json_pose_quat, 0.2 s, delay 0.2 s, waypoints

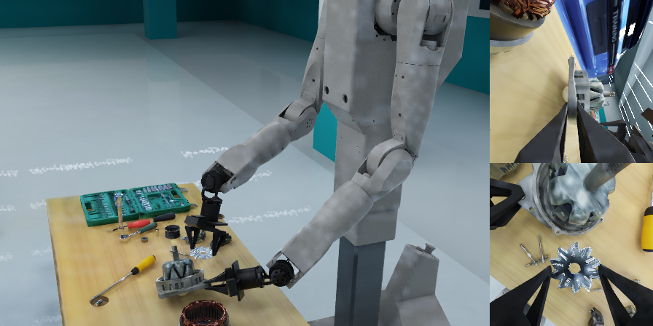R 578 30 86, 27 25 -93, 67 -75 -1, 74. L 609 188 59, 88 -41 -23, 6 -39 92, 14. Base. Camera 967 1519 926, -31 -89 -34, -94 33 0
{"right": {"position": [0.578, 0.030, 0.086], "rotation": [0.071, -0.918, -0.349, -0.176], "gripper": 0.074}, "left": {"position": [0.609, 0.188, 0.059], "rotation": [0.459, 0.724, 0.304, 0.416], "gripper": 0.014}, "base": [0.000, 0.000, 0.000]}

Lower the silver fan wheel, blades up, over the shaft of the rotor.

{"right": {"position": [0.598, 0.029, 0.149], "rotation": [0.157, -0.905, -0.311, -0.243], "gripper": 0.033}, "left": {"position": [0.608, 0.188, 0.059], "rotation": [0.464, 0.723, 0.303, 0.412], "gripper": 0.000}}
